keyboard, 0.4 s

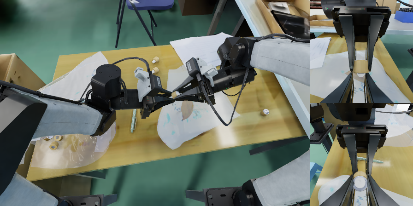R 79 416 238, -90 41 -15, -16 1 99, 20. L 55 433 238, 97 16 16, 16 -2 -99, 19. Camera 551, 2 89 45, 100 -3 0

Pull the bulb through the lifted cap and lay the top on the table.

R> f1 x20 L> f1 s1 e1 x19
